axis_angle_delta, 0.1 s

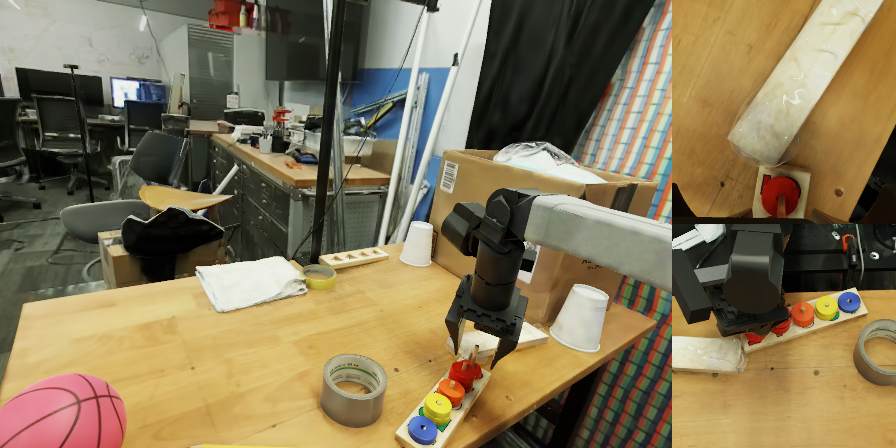R 420 -56 52, 15 -30 -94, -88 -47 1, 51. Camera 139 409 409, 80 -51 -32, -51 -85 10

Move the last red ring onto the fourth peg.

position: 0.2 0.1 -0.7; rotation: 0.84 -0.21 -0.49 2.2; gripper: 5.1
